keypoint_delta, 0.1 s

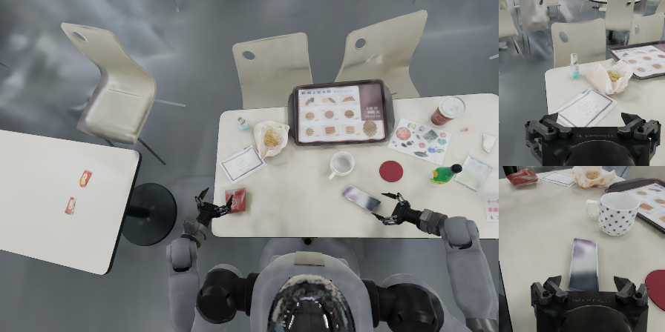R 279 1267 126, -66 64 39, 51 0 86, 84. L -321 1142 174, 26 56 79, 95 -2 -30, 102. Camera 1314, -17 96 23, 98 18 0

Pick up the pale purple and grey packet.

R497505500502500504498500496
